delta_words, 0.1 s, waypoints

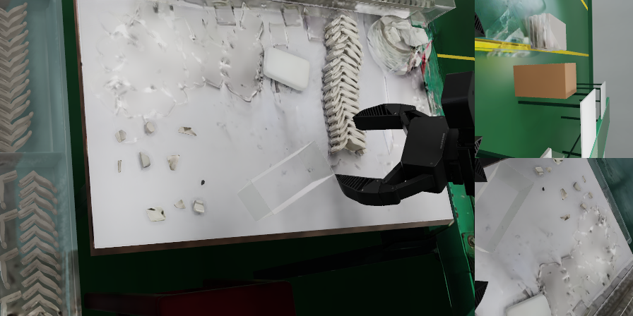R 429 594 236, -57 80 19, 42 9 91, 94. L -288 516 281, -2 27 96, 100 1 2, 94. Camera 697, 41 86 30, 90 -43 0

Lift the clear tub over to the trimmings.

R right 13 down 9 near 13 tipnear 4 ccw 8 tipleft 1
